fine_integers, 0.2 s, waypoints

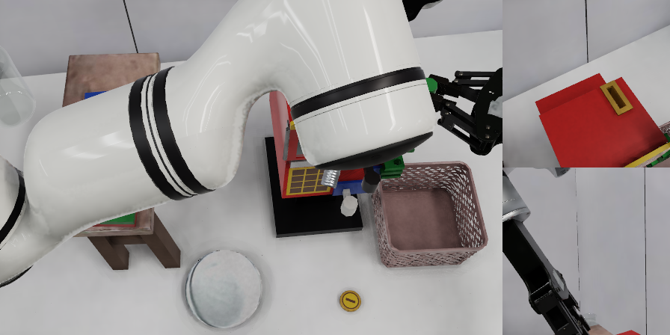R 421 -140 352, 52 85 -9, 85 -53 0, 16. L 405 -53 355, 47 -23 -85, -45 -89 0, 25. Camera 109 81 834, 46 -6 -88, -12 -99 0
42073,-14017,35247,-16912,-9380,-15386,1596,40456,-5286,35531,28301,-6698,8080,2465

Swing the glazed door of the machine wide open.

42001,-14132,36461,-16910,-9386,-15357,0,40443,-5415,35512,28318,-6679,8050,2399
